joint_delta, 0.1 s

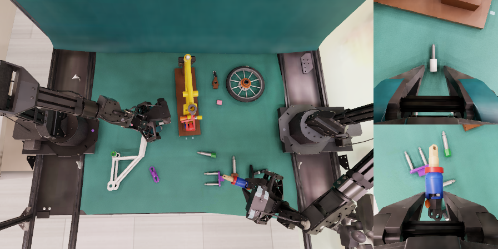R joints 53 3 25 -35 68 86, -206 -185 135, 36 41 -84, 91 -34 23, 27. L joints 1 5 50 32 13 -46, 31 125 16, 13 -41 -90, -96 -29 0, 30. Camera -150 25 793, 22 -2 -97, 0 -100 2

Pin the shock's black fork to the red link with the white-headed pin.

R500500500500500500473 L501497499499499502499
